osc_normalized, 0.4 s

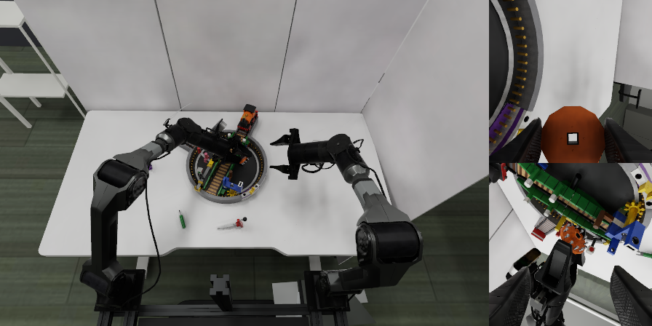R 345 -143 218, 33 67 -67, -90 3 -43, 61. L 383 -48 145, -6 -83 -55, 3 -55 83, 45. Camera -106 -36 939, 51 -2 -86, 1 -100 3

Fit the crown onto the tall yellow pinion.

[0.040, 0.072, -0.082, 0.231, 0.317, -0.207, -0.25, -0.002, 0.004, 0.000, 0.000, 0.000, 0.000, 1.00]
